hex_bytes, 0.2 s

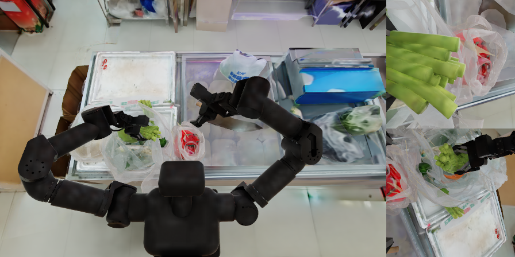R 18 781 361, -58 79 20, 34 1 94, 105. L -237 984 331, 47 88 -5, -11 0 -99, 60. Camera 1267, 1 94 34, 100 -1 0

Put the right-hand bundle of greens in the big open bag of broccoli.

8008008008008008000027BC7FA881800800800CEB
